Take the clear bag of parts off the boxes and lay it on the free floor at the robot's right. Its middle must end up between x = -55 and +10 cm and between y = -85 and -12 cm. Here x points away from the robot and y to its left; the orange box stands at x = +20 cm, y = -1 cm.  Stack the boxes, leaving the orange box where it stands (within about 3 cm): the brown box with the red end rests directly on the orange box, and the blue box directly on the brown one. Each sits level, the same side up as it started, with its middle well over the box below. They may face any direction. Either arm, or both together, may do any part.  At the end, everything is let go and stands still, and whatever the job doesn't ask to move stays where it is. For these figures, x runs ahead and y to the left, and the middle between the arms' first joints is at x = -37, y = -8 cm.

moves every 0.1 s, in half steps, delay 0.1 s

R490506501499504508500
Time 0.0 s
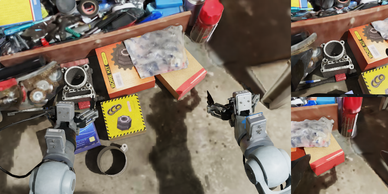C576 R559775329481557580597500523102e606720185 L454773323505555583600498495102e439722170

R482512504498508518500
R471522507497514528494
R469524509499516532494
R465526507497516534492e464516501
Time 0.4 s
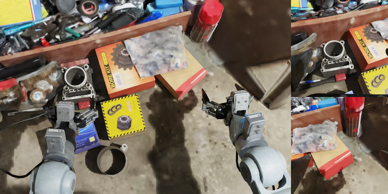C576 R554777330478554581597515517099e601722184 L454773323505555583600498495102e439722170

R469528507497518534495e473514506
R467528509497516532493
R465530505497516532495
R467526507497516534494
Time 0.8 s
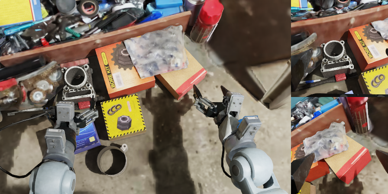C576 R547782332475550583592539505090e594725184 L454773323505555583600498495102e439722170

R467528507497516534500e489510513
R471526509497518534494e502508520
R467528505497516532495
R465528505497516532493
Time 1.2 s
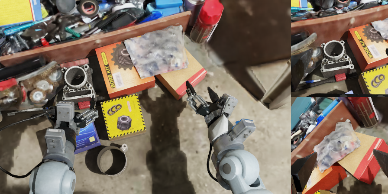C576 R540786334473544586577563492083e589727186 L454773323505555583600498495102e439722170

R465528505497516534495e486510517
R467526507497516534494e500510524
R465528507497514532500
R461528506497514534494
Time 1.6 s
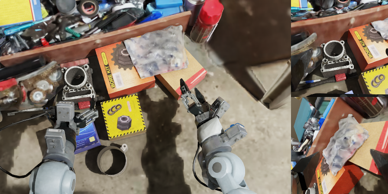C576 R534790335473539588560578484076e585729189 L454773323505555583600498495102e439722170

R465528505497516534500e482512520
R471528507497518532494e492512525
R461528506497514530495
R474518502498508518500
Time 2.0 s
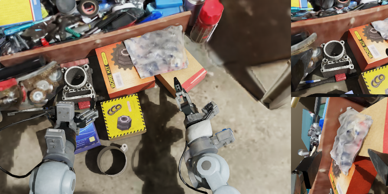C576 R528794336475534591536590477070e580732192 L454773323505555583600498495102e439722170

R482516502497508516495e506506521
R484516505498510520500e514508527
R474516504500506518500
R482514500499504512500
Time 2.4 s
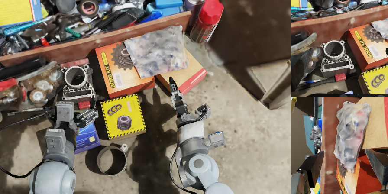C576 R523797337477531592521594474064e578733196 L454773323505555583600498495102e439722170

R488512503497504510500e512504521
R489508505499506510500e522506528
R484508503501504508500
R480510500499502510500
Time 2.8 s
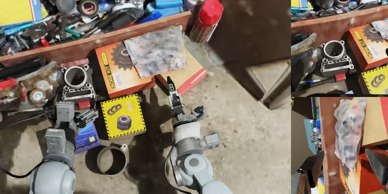C576 R521799338478530593513595472064e579734200 L454773323505555583600498495102e439722170

R486512501499504510500e508504521
R494506503499504506500e524504526
R494504499
hold
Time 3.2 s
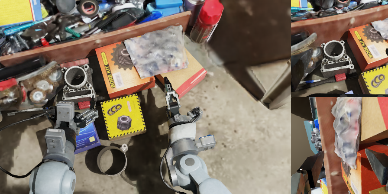C576 R519801338479529593507596472064e580735203 L454773323505555583600498495102e439722170

hold
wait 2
R494518518
R489534535
R484530547e492510566
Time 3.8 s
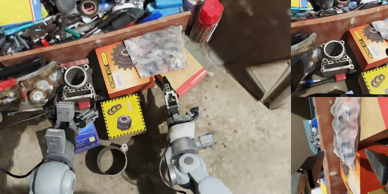C576 R517804341478529593507596472064e579735207 L454773323505555583600498495102e439722170

R487522549e502508568
R485508549
R486502545
R486500541
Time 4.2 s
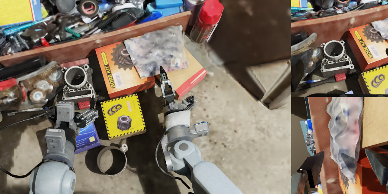C576 R515806351479529593507596472064e578737219 L454773323505555583600498495102e439722170

R489500537e506500549
R491500533e512498549
R491498533
R492498519500498500460
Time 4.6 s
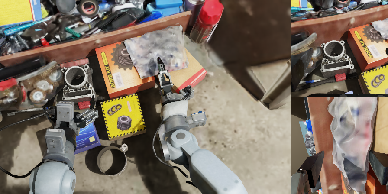C576 R514806357479529593507596471064e578737226 L454773323505555583600498495102e439722170

R495498506500498502460
R496496500500498502460e517496516
R498494502502500500466e520496520
R496490504502498498476
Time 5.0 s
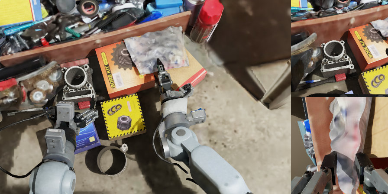C576 R514807358478530593506595471023e579737228 L454773323505555583600498495102e439722170

R494492501502498500480
R494492501502500500481
R494492501502500500482
R494472499500500502482e525496508
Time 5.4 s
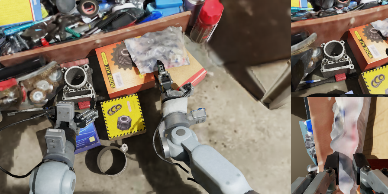C576 R514806358479529593507596471018e581736230 L454773323505555583600498495102e439722170

R494450497e540494504
R493424491
R490412481
R489436487
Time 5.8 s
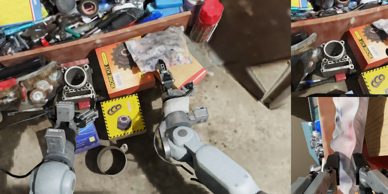C576 R515798356479531593507595469017e587735229 L454773323505555583600498495102e439722170

R488464497
R494486501
R496490502
R496488504
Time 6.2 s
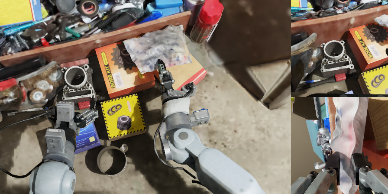C576 R514793355479531593506595470016e590735228 L454773323505555583600498495102e439722170

R496488504
R496490504
R498492502
R498494502
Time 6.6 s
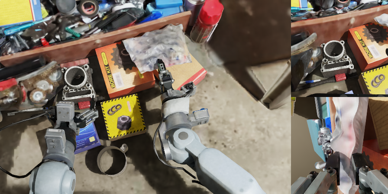C576 R514793355478530593506595471016e590735228 L454773323505555583600498495102e439722170

R500496502
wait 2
R514498477502496500490
R528498452502494498490
R538506435498492498490
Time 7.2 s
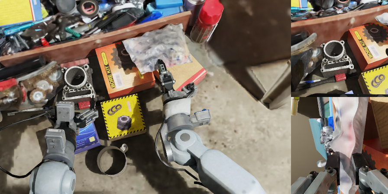C576 R516791351476529593507596472016e594733224 L454773323505555583600498495102e439722170

R534504431498492500490
R532498433500492502490e538482435
R520502456e515492449
R528504458500496500490
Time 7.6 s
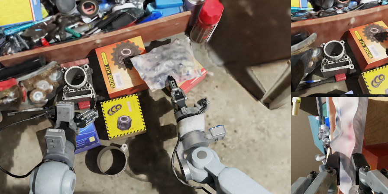C576 R522792339472529591509596472016e604730215 L454773323505555583600498495102e439722170

R535500451500494500490
R544506436498492500490
R526506456
R530504463500494500490e525480470
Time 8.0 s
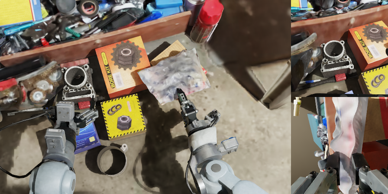C576 R529793329468530590510595472016e611725208 L454773323505555583600498495102e439722170

R536502455500492500490
R553514443498490498490
R534512461498494500490
R535510467500494500490
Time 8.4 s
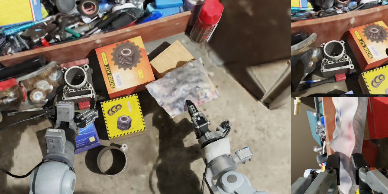C576 R535794322463530588512596473016e617720203 L454773323505555583600498495102e439722170

R542510460500490500490
R561522449498488498490
R541518468498492498490
R543520470496492498490
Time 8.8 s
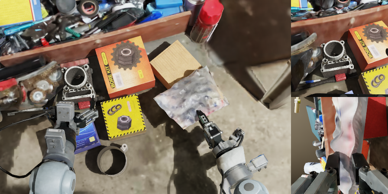C576 R544796314456529585514596474016e625714201 L454773323505555583600498495102e439722170

R550518462498490500490
R567528452498488498490e531466489
R543524468496492498490
R543528472496494498490
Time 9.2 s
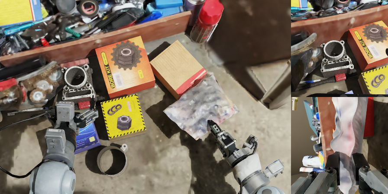C576 R551798307450529581516596475016e630709201 L454773323505555583600498495102e439722170

R547532466498490500490
R560544459498490496490
R545562470498494496490
R526574480498496498490
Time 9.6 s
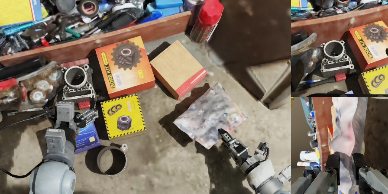C576 R559804301445529578518596476016e632708201 L454773323505555583600498495102e439722170

R515562489
R514560497
R508568499
R506564499
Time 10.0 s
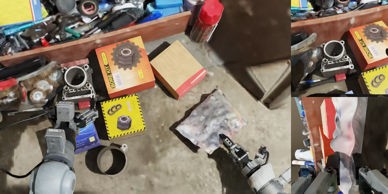C576 R561817300443529577518596477016e625714204 L454773323505555583600498495102e439722170

R510550499
R510528501498500500515
R506518499498500500515
R511514491498502498524e491504491
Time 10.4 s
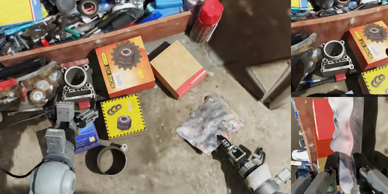C576 R561822300443529577518596477022e621719206 L454773323505555583600498495102e439722170

R511514487498502498516e493502487
R523512472496502500509
R532510461
R541510452
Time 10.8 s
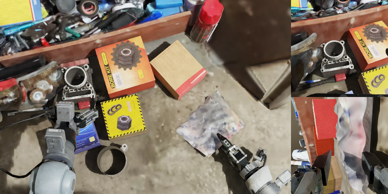C576 R563823297443529577518596477042e620719205 L454773323505555583600498495102e439722170

R541508450
R536494455
R532484463
R518460480
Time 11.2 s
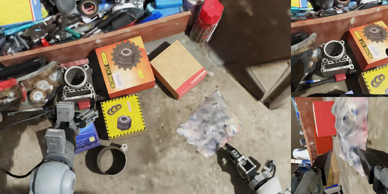C576 R569821290443530577518596476042e624715201 L454773323505555583600498495102e439722170

R507444489
R501462494
R501490494e503490486
R505508492e495500489
